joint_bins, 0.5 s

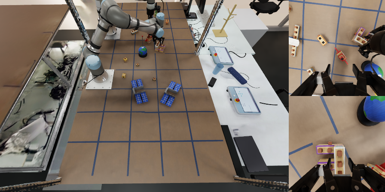R joints 118 -49 78 -120 -90 142, 586 81 59, 1 1 -100, -91 41 0, 55. L joints -94 -96 -106 -69 90 -13, 496 202 209, 0 0 -100, 15 -99 0, 67. Camera 434 -1131 991, -1 49 -87, 100 -1 -1

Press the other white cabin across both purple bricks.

128 126 127 130 128 128 160 128 128 128 128 128 128 196
